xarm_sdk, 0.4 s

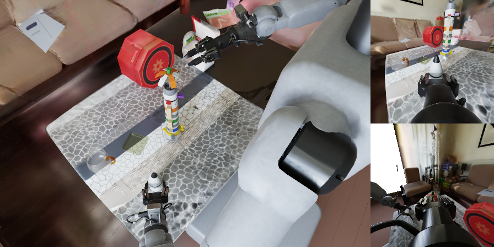R 429 -70 438, 49 81 -32, 85 -52 0, 35. L 351 228 67, 64 -62 -45, -71 -71 -2, 56. Camera 28 449 992, 36 -46 -82, -79 -62 0
right.set_servo_cartesian([428.6, -70.0, 437.8, -179.2, -71.1, 57.6])
right.set_gripper_position(335)
left.set_servo_cartesian([350.6, 228.4, 66.7, -177.8, -63.0, -47.0])
left.set_gripper_position(539)

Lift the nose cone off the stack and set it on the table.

right.set_gripper_position(332)
left.set_servo_cartesian([346.1, 228.5, 57.2, -178.1, -62.5, -46.8])
left.set_gripper_position(140)
